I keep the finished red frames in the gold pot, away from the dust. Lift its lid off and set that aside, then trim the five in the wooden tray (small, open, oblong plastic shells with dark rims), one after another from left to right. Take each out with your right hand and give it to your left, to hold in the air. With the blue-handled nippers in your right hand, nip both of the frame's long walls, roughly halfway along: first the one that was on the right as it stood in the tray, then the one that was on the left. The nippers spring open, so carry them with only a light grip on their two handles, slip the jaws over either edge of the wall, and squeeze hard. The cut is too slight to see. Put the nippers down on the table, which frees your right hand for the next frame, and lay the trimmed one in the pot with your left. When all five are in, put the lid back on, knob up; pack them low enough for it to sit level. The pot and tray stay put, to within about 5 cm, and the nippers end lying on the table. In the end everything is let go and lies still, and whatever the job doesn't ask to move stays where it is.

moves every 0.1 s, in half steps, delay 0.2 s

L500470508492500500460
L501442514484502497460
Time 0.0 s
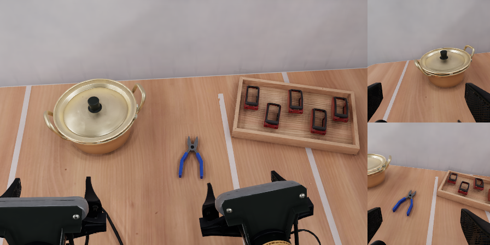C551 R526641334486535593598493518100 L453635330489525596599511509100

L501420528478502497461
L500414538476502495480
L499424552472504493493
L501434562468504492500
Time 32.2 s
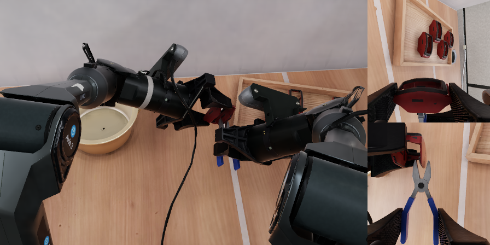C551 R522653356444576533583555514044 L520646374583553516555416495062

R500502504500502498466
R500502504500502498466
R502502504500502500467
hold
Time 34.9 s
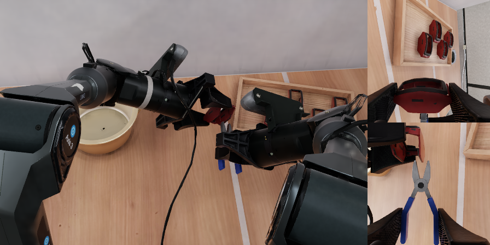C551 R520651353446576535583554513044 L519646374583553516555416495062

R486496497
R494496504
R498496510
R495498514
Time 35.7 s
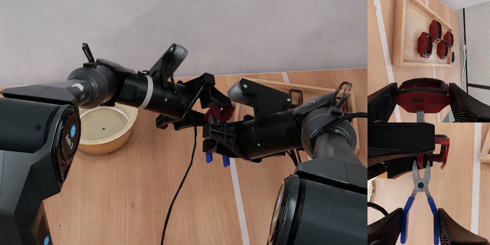C551 R517649355444576534583555513044 L519646374583553516555416495062

R500502502498500498460
R500502500500500498465
R500500500500500500465
R500500498500500500465
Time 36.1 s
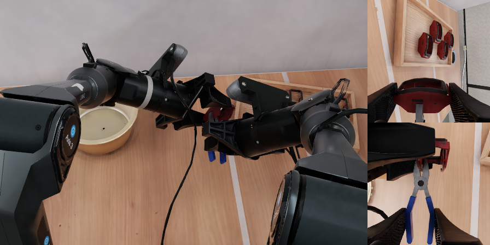C551 R516649356445576534583554514035 L519646374583553517555416495062

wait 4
R500500498498500500514
R500500500500500500507
R500500500500500500505
hold
hold
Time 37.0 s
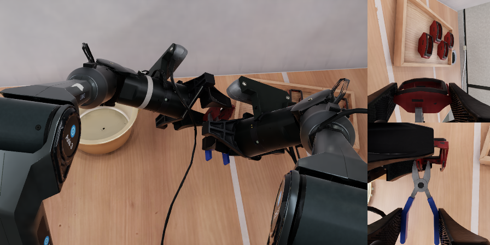C551 R516649356445576534583555512044 L519646374583553517555416495062

hold
R501504470
R505508440
R505508440
R512520457497498488500
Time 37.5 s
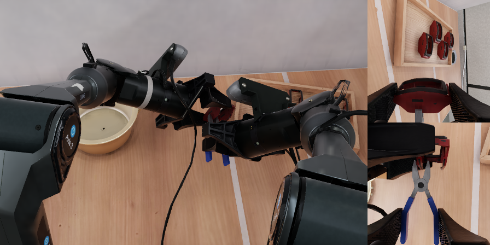C551 R517649353445576534583554513044 L519646374583553517555416495062

R519534477493496474500
R529546485492498464500 L486496503510510508500
R533552490492500458500 L470492505521520517500
R535552490492500458500 L458488508529528523500
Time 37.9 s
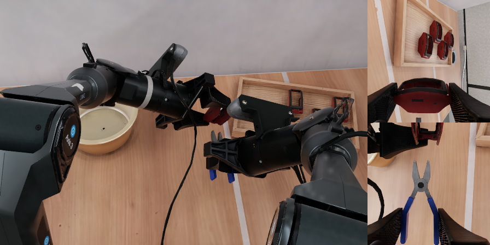C551 R519653348453583531588545514044 L519646374583554516555417494062

R534552492492500458500 L453486510531530528500
R536552492494500458500 L453486510531532528500
R536554492492500458500 L453486510531532528500
R534564492492500460500 L452488508533532528500
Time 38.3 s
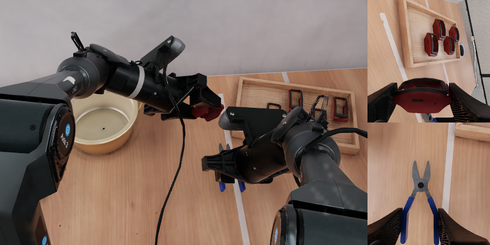C551 R524661347473592528596523514044 L512644376577562513563427473062

R532572492494502464500 L451488510533530528500
R522560495497502476500 L451488510533530528500
R512540499499502488500 L451488512531530528500
R504522500 L451488512531532530500
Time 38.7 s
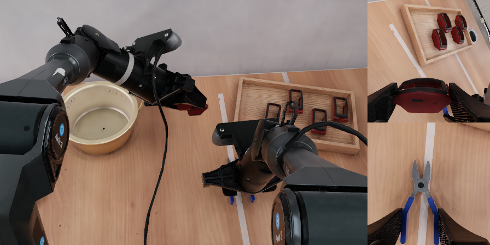C551 R529671345493597524599504514044 L505643377570570511565443450062

R502516498 L451486512531530530500
R500512496500500498522 L449488512531530530500
R500510496498500500522 L449490512531530528500
R504478502500502500512 L453492512527528525500
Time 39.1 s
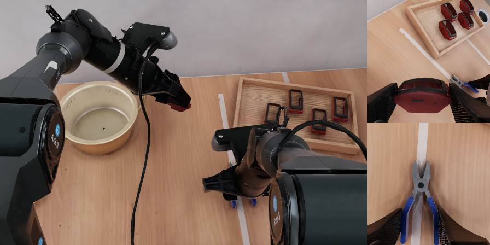C551 R530673346494597524599503514053 L498641379561578512561463431062

R508448508 L457496512523526523500
R507424514502504500500 L461496510519522523500
R520426535504512498500 L463498510517522523500
R532438550506518498500 L463498510517522523500
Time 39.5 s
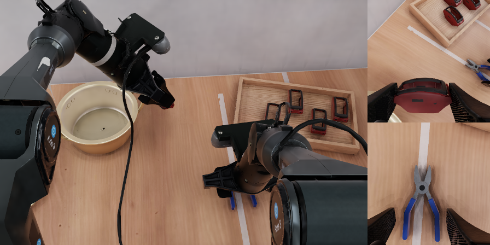C551 R530667347494597524599503514065 L491641380553583514553480418062

R539448562508520498500 L461500510517522521500
R541470570510522498494 L461502510515522521500
R542492574508522498494 L461506512513520523500
R544504576508524498488 L461506512513520523500
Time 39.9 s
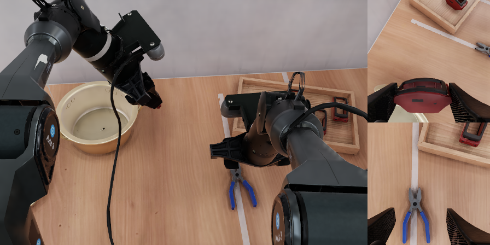C551 R534658357496595530600502505063 L486641381546588515543492410062

R535504558508518498488 L472506509509514516500
R535500562510518498488 L472512509507514518500
R539502570512518499493 L469516510505516520500
R544502582514522499500 L463518512507520524500
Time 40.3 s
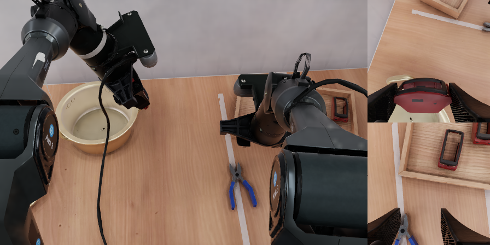C551 R539659367500594533600502496047 L481642381539591515534502406062

R535500562512518499500 L471516511503514518500
R535500560510518498500 L474520509501514518500
R533502558510516498500 L474520509501512516500
R535502560510516498500 L474522509501512518500
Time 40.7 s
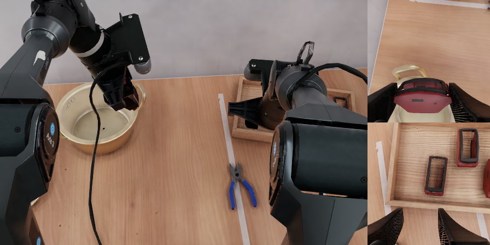C551 R544659377504593537599502486044 L477643383531594515524508403062

R531500554510516498500 L476520509501512516500
R528498545508514498500 L479518511501510514500
R520498533506510498500 L488514509502508510500
R515498519504506498500 L486514509502508510500
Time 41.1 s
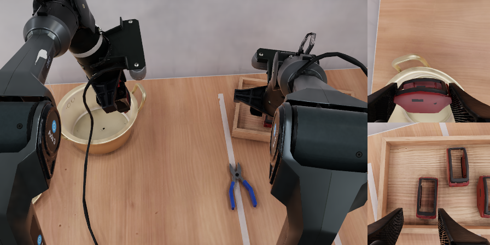C551 R548660386507591540598502479044 L473645383524596514517510402062

R511498511 L484516509503508512500
R510498506 L483516511503510514500
R508498506 L483518511503510514500
R508498506 L483520511501510514500
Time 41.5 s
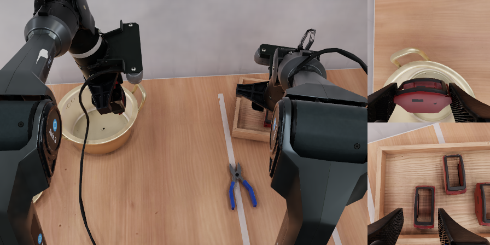C551 R549660387508591541597502477044 L471646383520597513512511401062

R508498506 L485518511503510514500
R506498506 L489516511503508510500
R504498504 L495512512504506506500
L500510510
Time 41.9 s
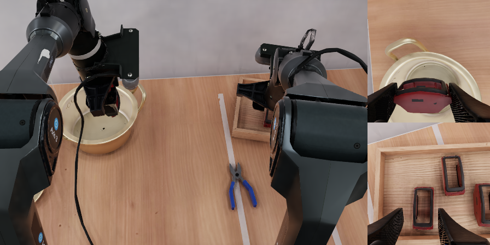C551 R550660388509591541597502477044 L468648383515598513506512401062

L500510510
L500510510
L500510510
L502508508
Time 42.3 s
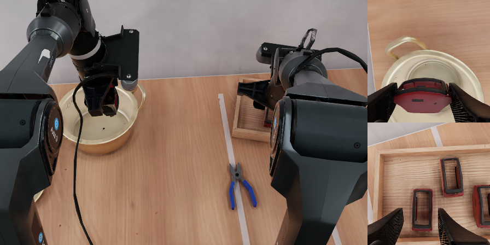C551 R550660388509590542597502476044 L468649383515598513504512401062

L502504506
hold
hold
hold
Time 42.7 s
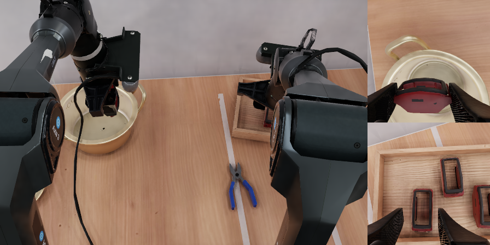C551 R550660388509590542597502476044 L468650384514598513504513401062

hold
L500528494490500494500
L500558490483500487500
L500554490483500487500
R502518506 L500562490483500489500
R503532512 L500572490480498493500
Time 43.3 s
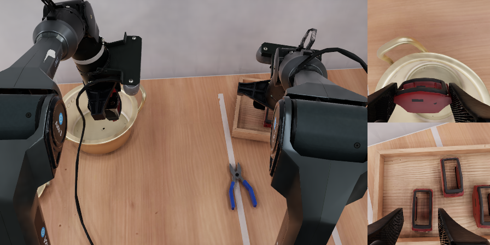C551 R550660388509590542597502476044 L468656384517598507503507400062

R503532512 L500564490482498495500
R503528510 L498550492488498495500
R502524508 L500534494496498496500
R502518506 L500524496
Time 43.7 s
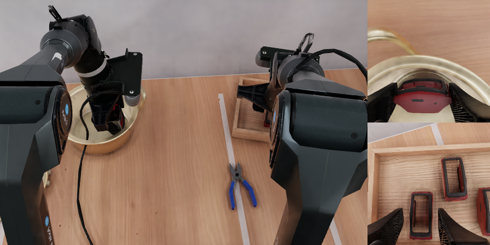C551 R551665390509590542597502476044 L469666383519598498503498400062

R502512502 L498520496
R500506500 L498512494
L498508494
R500502498500500500494 L498504494496498498514
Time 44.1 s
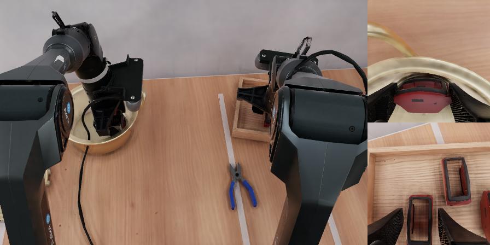C551 R551667391509590542597502476044 L469669383519598499503499400062

R500502498500500500494 L498504494496498498508
R500502498500500500488 L498502494
R500502498500500500488 L498502496
R500502496498500500488 L498500496
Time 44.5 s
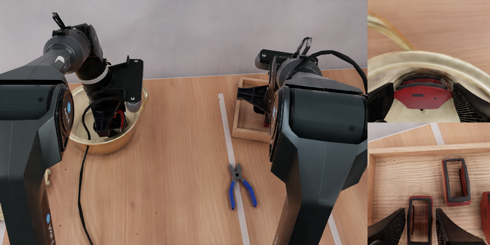C551 R551667391509590542597502476035 L469669383519598499503499400071

R500502496498500500488 L498502496
R500502496498500502488 L498502496
R498502496498500502494 L500502496
R498502496498500502494
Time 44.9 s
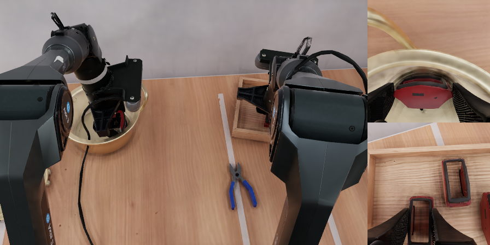C551 R551667391509590543597502476028 L469669383520598499504498400071

R496460496500498502494 L496454498510500504500
R494416496500498504504 L492406502520500509500
R484412491503496512500 L504386500524500505500
R474422495509492520500 L518388497522500501500
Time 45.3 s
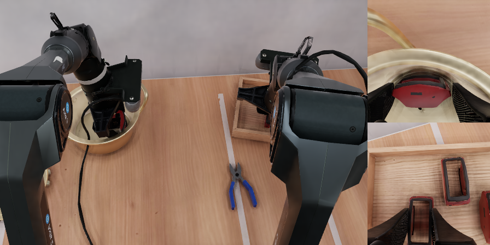C551 R551664390508591540597502477028 L468665383519598502504502400071

R466446492511490527500 L530402493518502497500
R462462492511490529500 L557426489513504489500
R462468490511490529500 L575440488509504478500
R463474486511488527500 L591450486505504472500
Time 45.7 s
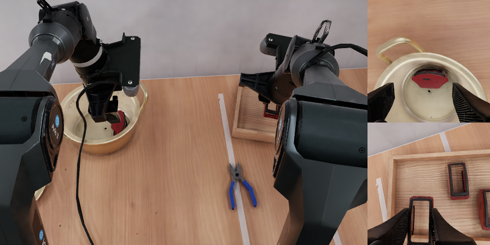C551 R547654389495589545597515481028 L471650383520597513504512401071

R471480489507490520500 L571464487503504478500
R470480491507490520500 L571470483501506478512
R469478488509492522500 L577470480501506474512
R465476486511490525500 L591468478501508470507
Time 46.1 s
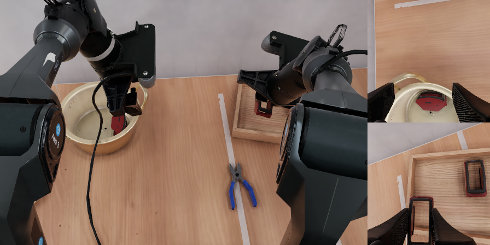C551 R543652387482586547595528486029 L482645382533593515505514401075

R471480489509492518500 L571472483503506478500
R468480490509490520500 L573472486503506478500
R467478488509490522500 L579472484503506474500
R463476486509490526500 L591470484503508470500
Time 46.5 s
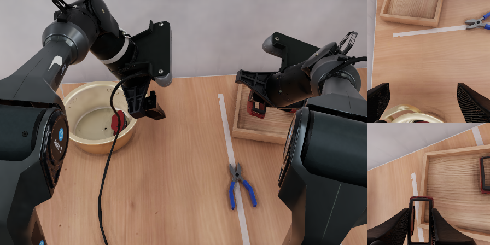C551 R539650386471582550592539490029 L494642379545588512503512401082

R471478489507492520500 L571474489505506476500
R469478488509490520500 L571472489505504476500
R469476488509490522500 L575474490505504476500
R467476488509490522500 L579472488503504474500
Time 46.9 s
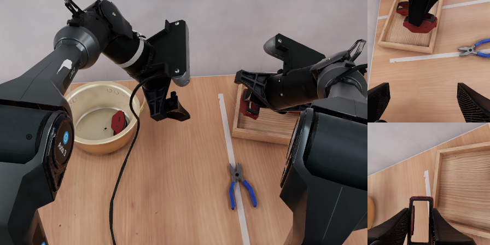C551 R535648384460576551587549495029 L505640376558581511502511401082

R468476490509492520500 L571472489503504478500
R465476488511490525500 L546480492503504486500
R463474486511488529500 L524488497504502492500
R463474484511488529500 L512494499
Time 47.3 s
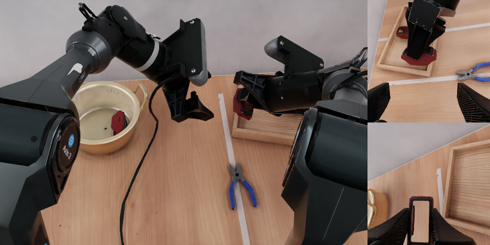C551 R532647383450569552581559500029 L516637375567573510502512401082

R471480489507490520500 L508494500
R474484491507492516500 L506494500
R476486493505492516500 L506492500
R476488491505492518500 L506492500
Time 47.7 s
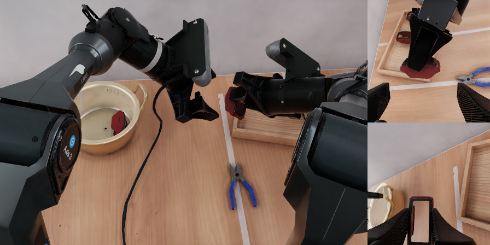C551 R528644381441561552574567506029 L516637375568573510502512401082

R474488491505492518500 L504494498
R474488491505492518500 L502494500
R476486491505494516500 L502496500
R482488493503496512500
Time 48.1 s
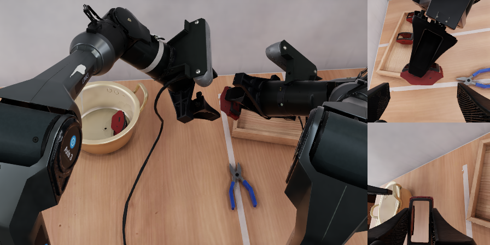C551 R525643380435555552569572509029 L517637375568572510502513401082

R486492497504496508500
R490492498504498506500
R492494498502498506500
R492494498502498506500
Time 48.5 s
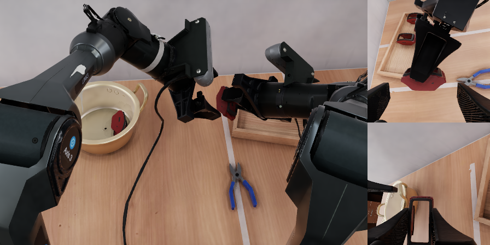C551 R524642379433552552566574511029 L517636374568572511502513401082

R492494498502498506500
R492496498
R496498500
hold
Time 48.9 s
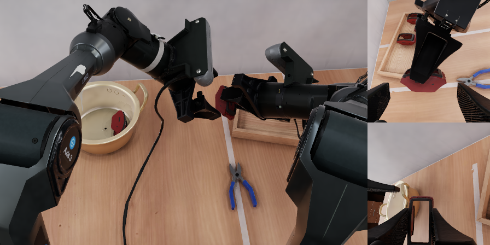C551 R523641379431551552564576512029 L517636374568572511502513401082

hold
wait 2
L514514503
L528530505500502502500
L532534506
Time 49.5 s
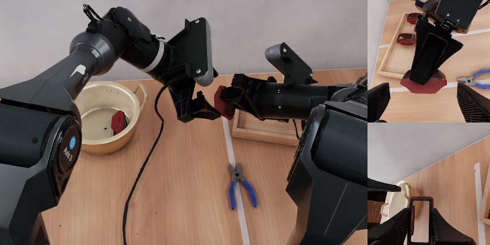C551 R523641379431550552564576512029 L518636375568572511502514401082

L528540505500504502500
L518532507
L510524504
L504518502
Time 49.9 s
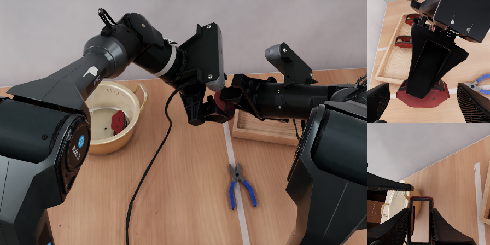C551 R523641379431550552564576512029 L522640375568572511500515401082

L502516502
L500514500496500502494
L500514500496500502494
L500514500496500502488
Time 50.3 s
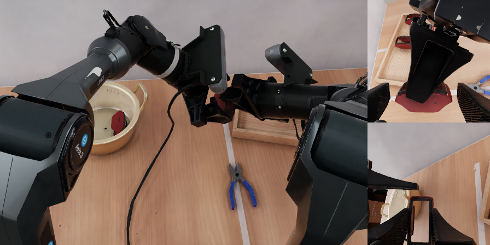C551 R523641379431550552564576512029 L523641376568572511500516401080

L498514500496500502488
L498510500498500502488
L498506500498500500488
L498502500498500500488
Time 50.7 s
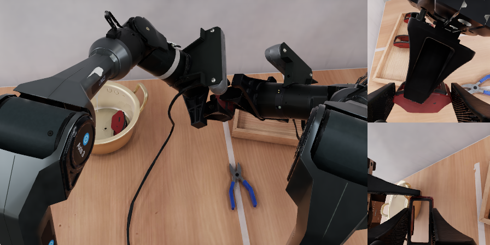C551 R523641379431550552564576512029 L523642376568573511500515401064

L498502500500500500488
L498502502500498500494
L498502502500498500494
R500498500500500498518 L500502500500500500494
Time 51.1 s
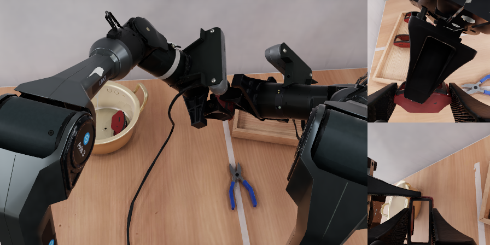C551 R523642379431550552564576512029 L523642376568573511500515401062

R500498500500500498518 L500502500500500500504
R500498500500500500512
hold
hold
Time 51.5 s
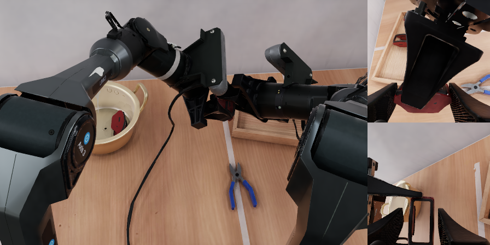C551 R523642379431550552564576512045 L523642376568573510500514401062

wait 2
R521486483498498494500
R542474464497498488500
R554468455497496486500
R553492443493494478500
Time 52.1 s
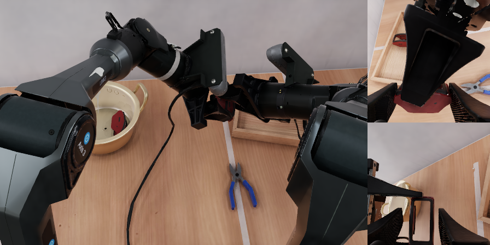C551 R526640377432552551565575511046 L523642376568573510500514401062

R547516434490494469500
R533522446491494474500
R531534443490494469520 L500498500468468494500
R533544438488494467520 L500498500438436489500
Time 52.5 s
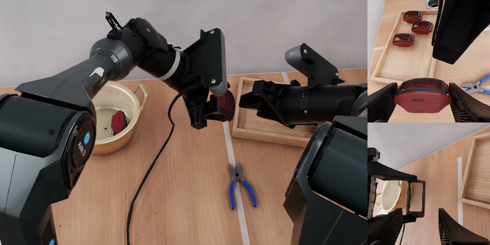C551 R534639369438562548575566511046 L523642376568573510500515401062

R527538449489496473511 L500498500442440489500
R527544449490496469500 L498500500432430489500
R527548445488496463500 L498500500423418486500
R521554441488496457500 L498500500407402483500
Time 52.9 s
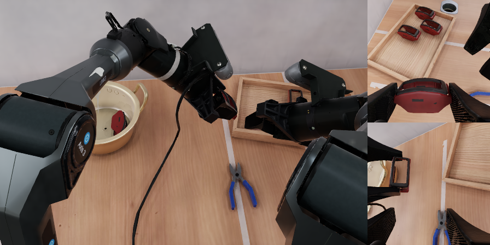C551 R537643361446573542583555511065 L523642376568573511530485406062

R513558443486494453500 L498500498401396483500
R496558452486494453500 L498500498399396483500
R484558457486494453500 L498500498399396483500
R472556467486494455500 L490508494433432477500
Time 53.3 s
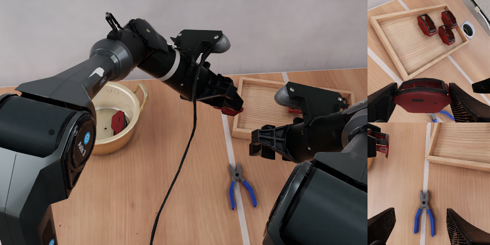C551 R539651351463586534593535511065 L524642376568572511569442456062

R469550476490496459500 L484514491469464472500
R475538485494498468500 L484512491495488474500
R483536489497500476500 L486500501507494476500
R490534494499500482500 L490492503509498480500
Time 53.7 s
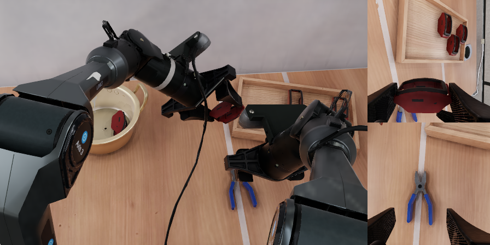C551 R533659346482595526598515513065 L522646374574567510567426498062

R492532498499500486500 L492492502509498484500
R494528498499498488500 L492494500507500488500
R496528498498498490500 L494494498506500490500
R496528496498498492500 L494494498506500490500
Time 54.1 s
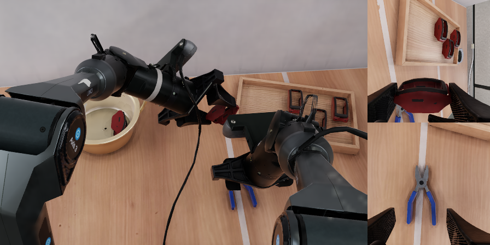C551 R531663345489596525599508513065 L521646374579560514561420497062

R496526496498498492500 L496494498504502490500
R494526496498498494500 L494494498504502490500
R494524498498498494500 L496494498504502492500
R498518498 L498496494502502494500
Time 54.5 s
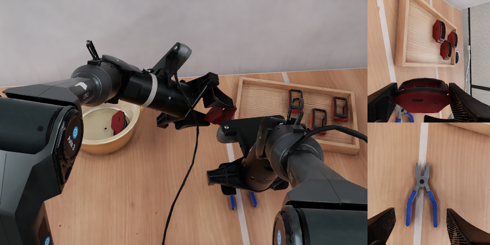C551 R530666344492597524599505513065 L520647375581556517557418496062

R500514500 L500494492
R500510498 L500494494
R500510498 L500494496
R500510498 L500494496
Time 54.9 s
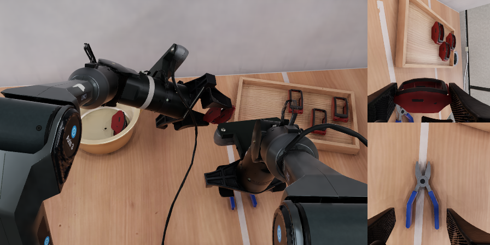C551 R530667345493597523599504513065 L519647375582555518556417496062

R500510498 L500494496
R500508498 L502494496
R500504500 L502496498
hold
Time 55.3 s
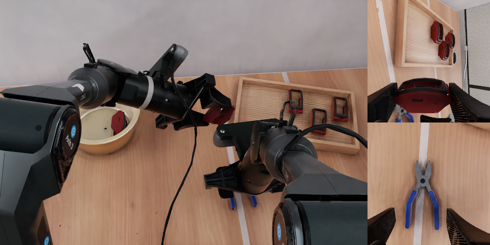C551 R530668344494597523599503514065 L519647374583554517555417495062

hold
hold
R500516502
R500532502500504500500
R500534502
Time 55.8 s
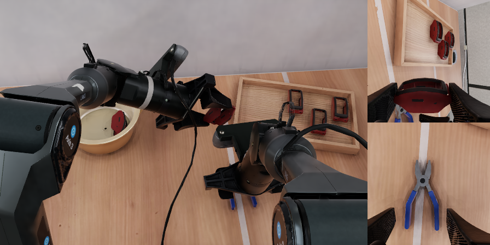C551 R530669344494597523599503514065 L519646374583554517555417495062

R500528502
R500514504
R498508502
R498504502
